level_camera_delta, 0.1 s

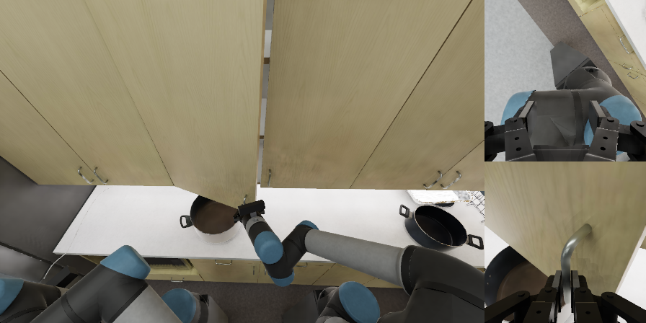R -7 732 416, -25 57 78, 95 0 30, 8. L -375 644 55, 11 99 5, 63 -10 77, 50. Camera 1161, -2 73 68, 100 2 0

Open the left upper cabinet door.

R495501491500500500492 L500500500500500500499
